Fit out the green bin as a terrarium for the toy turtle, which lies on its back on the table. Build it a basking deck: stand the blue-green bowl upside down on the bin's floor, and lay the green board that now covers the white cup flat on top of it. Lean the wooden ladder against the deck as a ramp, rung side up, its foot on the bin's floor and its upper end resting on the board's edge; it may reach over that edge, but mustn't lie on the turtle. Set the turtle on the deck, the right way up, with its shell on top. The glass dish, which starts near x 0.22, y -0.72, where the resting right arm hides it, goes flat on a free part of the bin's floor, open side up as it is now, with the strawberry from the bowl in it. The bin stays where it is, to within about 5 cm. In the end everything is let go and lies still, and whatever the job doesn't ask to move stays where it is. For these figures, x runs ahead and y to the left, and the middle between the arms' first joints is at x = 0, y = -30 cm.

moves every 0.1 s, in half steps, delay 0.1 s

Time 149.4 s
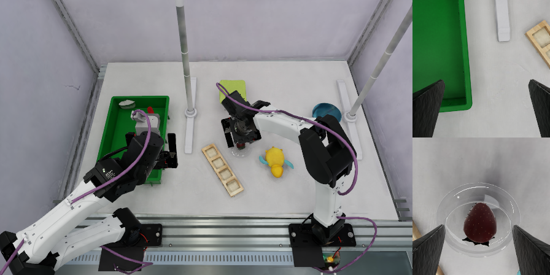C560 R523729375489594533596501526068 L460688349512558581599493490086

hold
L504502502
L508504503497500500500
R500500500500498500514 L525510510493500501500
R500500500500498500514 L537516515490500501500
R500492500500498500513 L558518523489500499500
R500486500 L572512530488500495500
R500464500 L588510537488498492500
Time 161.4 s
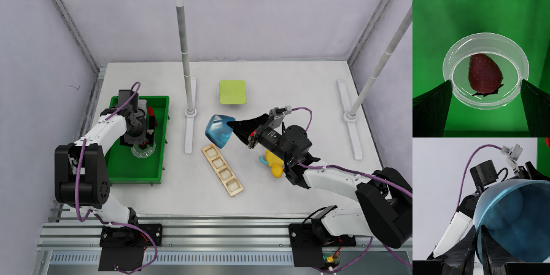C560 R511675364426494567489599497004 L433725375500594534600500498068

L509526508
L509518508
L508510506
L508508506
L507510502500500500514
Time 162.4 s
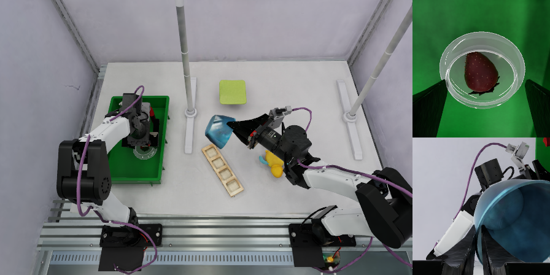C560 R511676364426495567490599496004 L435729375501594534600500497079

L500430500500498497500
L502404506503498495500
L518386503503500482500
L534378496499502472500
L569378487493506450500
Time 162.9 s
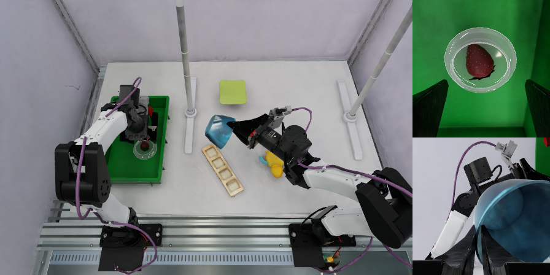C560 R511676364426495567490599496004 L436721377502594534600499496079

L593380479486508433500
L627382471483510414507
L649380467479512401507
L667386465476514394505
L675384466474516389500
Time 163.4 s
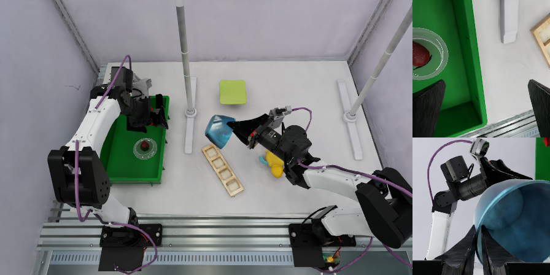C560 R511676364426495567490599496004 L454699377542585531591459490085

L672388471476516394500
L663386476481516400500
L636402484486512414500
L612420484486510430500
L574436488490506450500
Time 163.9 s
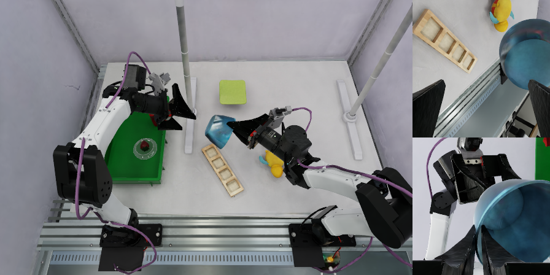C560 R511676364426495567490599496004 L482686373582554517556417492085

L549442495497504463500
L524450497502502475500
L512458495503502482500
L506464492502502487500
L504468489504504489500
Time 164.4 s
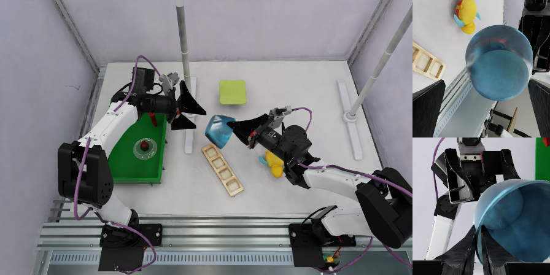C560 R511676364426495567490599496004 L490682373590541515542409495085

L502472487503504492500
L502472487503504492500
L501476489503504495500
L501482492
L500492494
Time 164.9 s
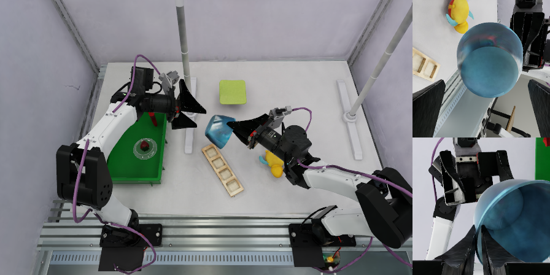C560 R511676364426495567490599496004 L490679373591538514539408494085

hold
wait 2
L506504498496498501500
L512508495493498501500
L522514489487496503500
L528518486486494505500
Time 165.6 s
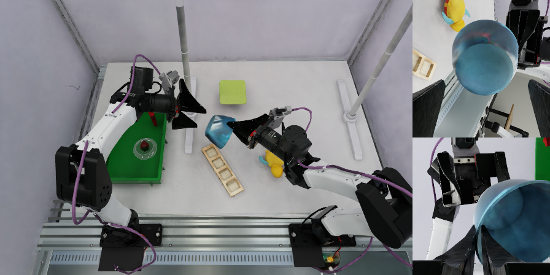C560 R511676364426495567490599496004 L491678371592537513538407495085

L529520488487492506500
L517514498492492507500
L514512507497490505500
L511512509498490504500
L514516507498490504500
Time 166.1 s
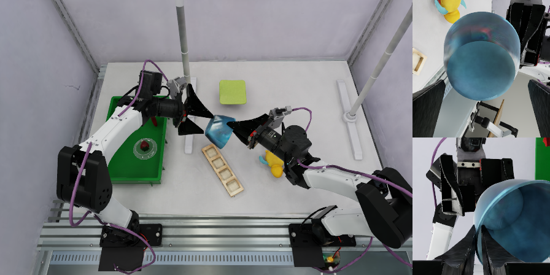C560 R511676364426495567490599496004 L496680368592538510538408502085

L515516505498492504500
L514514507500492506500
L511510509501492504500
L509512511502492506500
L506512510502494506500
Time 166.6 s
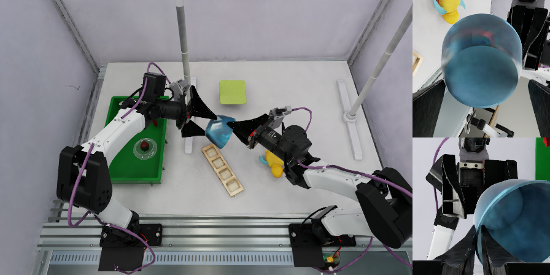C560 R511676364426495567490599496004 L498681367592539510538408505085

L504510510504494505500
L501510510504494505493
L499510511504494505493
L499510511502494506489
L499510511504494505494
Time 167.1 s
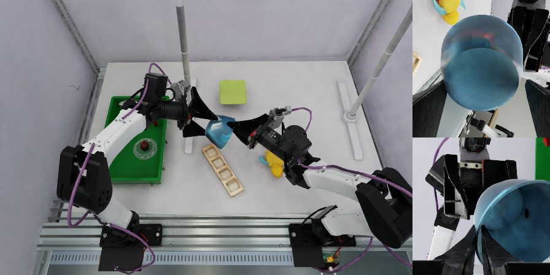C560 R511676364426495567490599496004 L499681367592539510539408506079

L498508510503494503490
L500506506501496502494
L500502503501498502490
L500500503501500502493
L500500503501500502484
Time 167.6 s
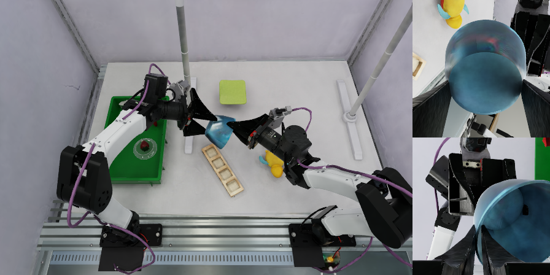C560 R511676364426495567490599496004 L499682368591540512540408506069

L500500503501498502484
L500500503501498502484
hold
hold
hold
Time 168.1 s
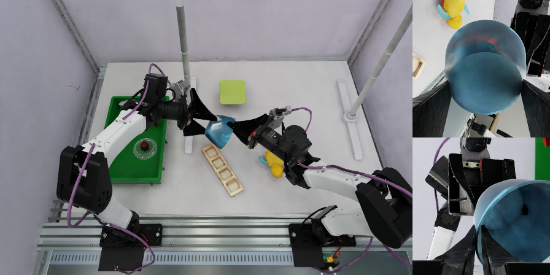C560 R511676364426495567490599496004 L499682368591540513540409506069

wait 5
R500498500500500500526
R500498500500500500526
R503498500500500500523 L498498501
L497494497
R514506498 L489490499
R523510496 L480486502
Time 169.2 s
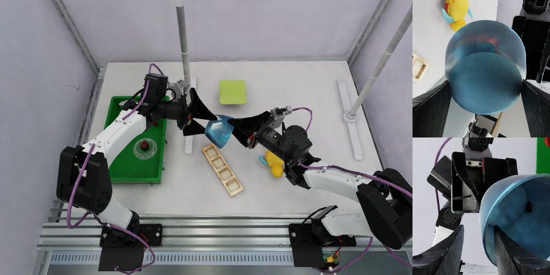C560 R511675364426494567490599497029 L499683369589542515542409506069

R545516490499500493500 L460480509500504500490
R559520488499500487500 L441474518501506502490
R572526487500498473500 L418472525505506512490
R572538485500496460500 L403484527504508520490
R575556482497492442500 L382508529502506536490
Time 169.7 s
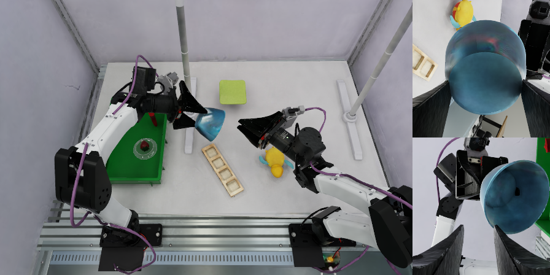C560 R521672362428493569493600502029 L489678374587545520545411503069

R578568479495490427500 L362526531500506548490
R585570478493488413500 L343538534500502561490
R592564477495488406500 L332544536503502570490
R602568471494486396500 L329548533504502574490
R611578463491486390500 L328550532504502577490
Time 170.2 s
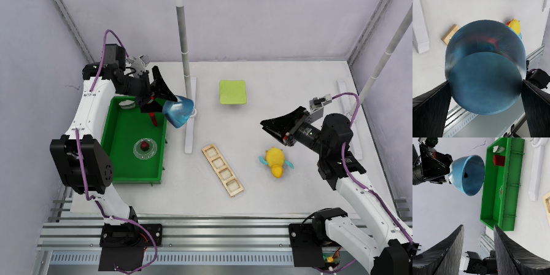C560 R539674363432517571534594510029 L463678387568567529570429499068

R619582456490486386500 L332552533502500575490
R623582452489486385500 L335554536502500575490
R628580454489488385500 L346558540503500570490
R633572457490490386500 L357562543503500567490
R627560463492492395500 L380570545505500560490
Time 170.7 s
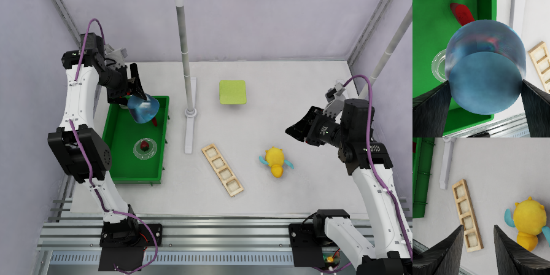C560 R557680360450548572579559515029 L436684395536586537593462498068

R620548466495494403500 L395574553508500554490
R598534472495496422500 L422582553509500543490
R582522478497498439500 L440594547506500534490
R561512484496500459500 L458598543503500524490
R542508487495502473500 L472596541503502519490
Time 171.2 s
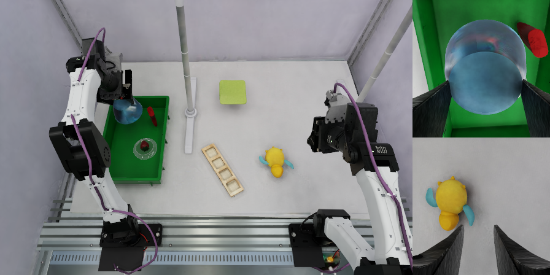C560 R575687356479566572598509520029 L419697402507591541600493499068

R526508487492502485500 L483590539503502513490
R518508490492502491500 L491586532502502509490
R513506491493504495500 L497570524501502504490
R511506491492504497500 L500558518
R511506491493504498500 L501542513
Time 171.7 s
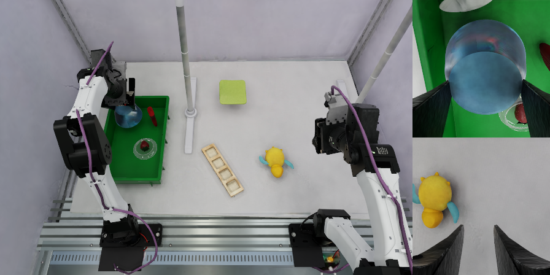C560 R578688356484567573598501521029 L417709407501590543600499499068

R508506491493504498500 L499532508
R506502495494502500500 L501528504
L502528499493504501490
L502530496493504501490
L502530496493504501490
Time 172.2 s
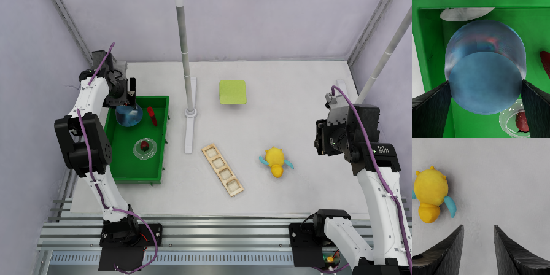C560 R580689354486570570598501519029 L417711409501589545600499499068

L502526496493502501490
L500518497
L500508497
hold
hold
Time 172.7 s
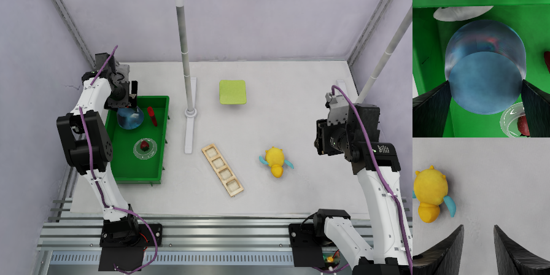C560 R580689354486570570598501519029 L417715408501591542600500498068

L499496498
L500496500
L500496500
L500496500
L500496500
L500496500
L500496500
L500496500
L500502497
L502510496
L502522493500502497490
L502532493
L500526500
L500518506
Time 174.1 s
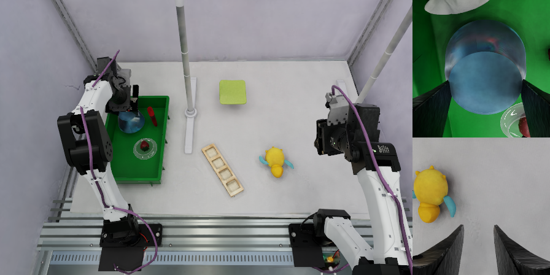C560 R580689354486570570598501519029 L417718406501592540600500498068

L499506511507502499490
L501500513507502499490
L502498509
L502498506
L501498504504502499516
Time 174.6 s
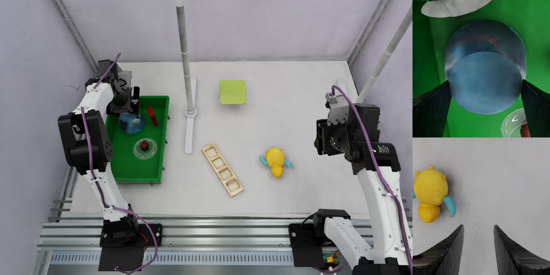C560 R580689354486570570598501519029 L417721407501591541600500497068

L501498504504502499516
L501494504503500497514
L503490503
L503470500
L501452502
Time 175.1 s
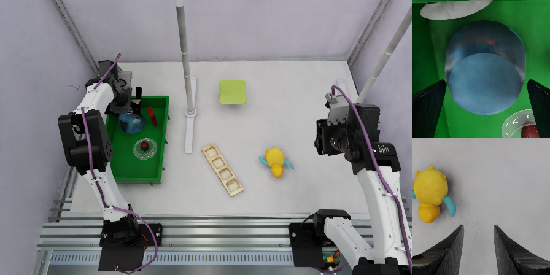C560 R580689354486570570598501519029 L417721407501591541600500497083

L507428499504502502500
L511406498508504503500
L532398488516512512500
L550398478523518520500
L581410468533528532500
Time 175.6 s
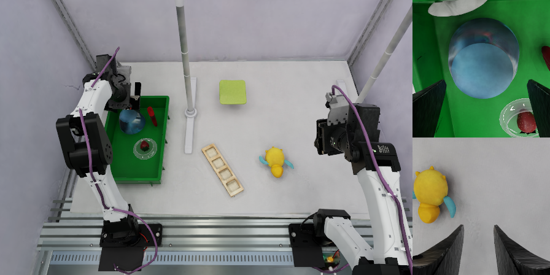C560 R580688354486570570598501519029 L419712407501590544600502494083

L602432461539532541500
L618456468545534551500
L627466484553534557500
L632476501557532562475
L631478512560528565475
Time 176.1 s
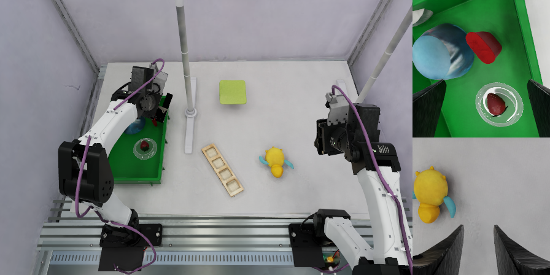C560 R580688354486570570598501519029 L446704396497578563591529469080

L633476527558524566482
L634476534558520566500
L638488541555516569500
L639498540551516570500
L641494541551514570500
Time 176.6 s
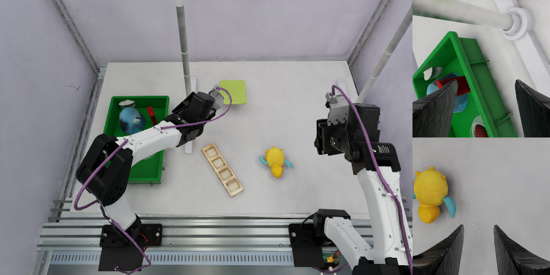C560 R580688354486570570598501519029 L476705396494556582565565460058

L650476546554516564500
L650468546557516559500
L649474542553516557500
L632486535550514554500
L623494530546512550500
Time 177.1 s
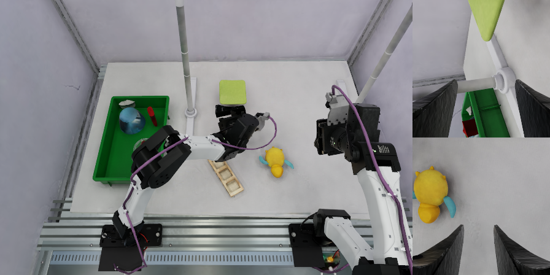C560 R580688354486570570598501519029 L510713401495528596517595473058

L592494523540508539500
L574492517535504531500
L543482513527500519500
L526476512521496508500
L509478508514494501500
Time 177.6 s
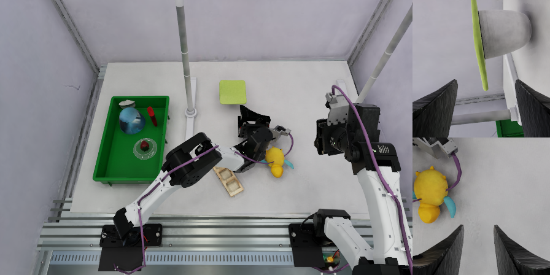C560 R580688354486570570598501519029 L528718404501511599492599490058

L502482506510494496500
L501490504507494496500
L500498503505494496500
L500502503503494497500
L500504503502496496500
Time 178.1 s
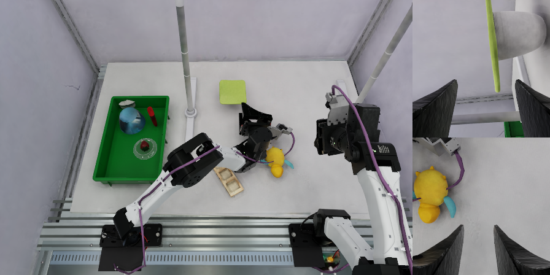C560 R580688354486570570598501519029 L529714405500505600490599495058

L500506503
L498504501
hold
hold
hold
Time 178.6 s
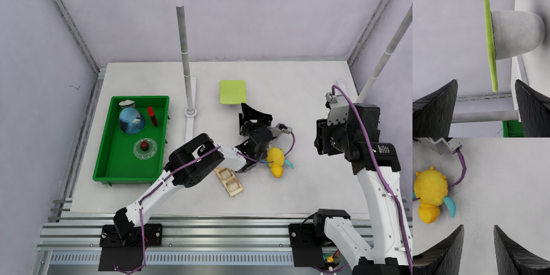C560 R580688354486570570598501519029 L528715405498504600490599496058

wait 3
L496504501499504498500
L491506502499508498500
L484510509500510497500
L476514516500514497500
L478506530503510495500
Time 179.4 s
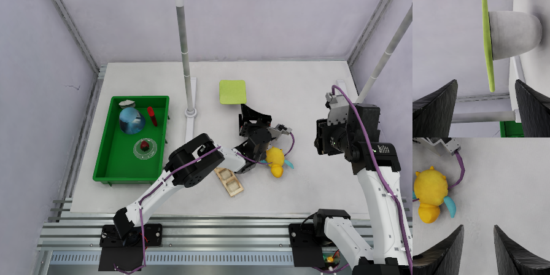C560 R580688354486570570598501519029 L528717405500504600492600496058

L483498541506506492500
L491490548506502489500
L500494548508502491500
L504498544505502493500
L502502541505500493500
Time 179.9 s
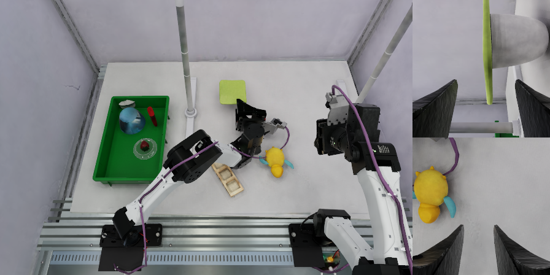C560 R580688354486570570598501519029 L525716412501501600497600499058

L501504531
L500502524
L500504516
L499504511
L501504510498504501464
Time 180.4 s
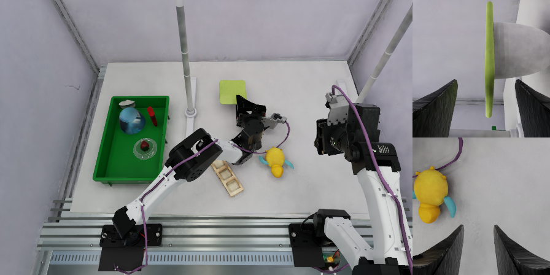C560 R580688354486570570598501519029 L525716415499499600500600501058

L499508508500504503464
L499508508500504503468
L498508510498504501492
L497504508500502503490
L498500507500502503493
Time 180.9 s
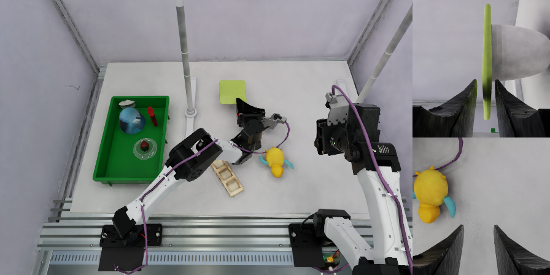C560 R580688354486570570598501519029 L526717416500499600500600501017

L501500502498500501492
hold
L503498497498500501490
L503498497500500500492
L502482496500500500493
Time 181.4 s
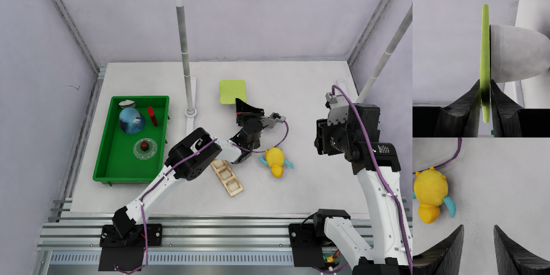C560 R580688354486570570598501519029 L525717417501499600500600501008

L500468494500500500493
L496452480
L488436465
L472426432499500498493
L456418405498498494493
R496502501 L443414375498498491493
R493504501 L429414360498496486493
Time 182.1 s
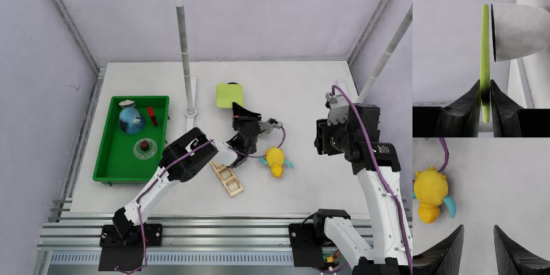C560 R580688354486570570598501519029 L522715411502504600494600496008

R476512500496498498540 L404424358498492483493
R460520498493496498540 L385432367498490480493
R428536497486494496536 L358444393497488481493
R411552496482496495508 L341452416498488483493
R388570494476496491505 L324460452498488486493
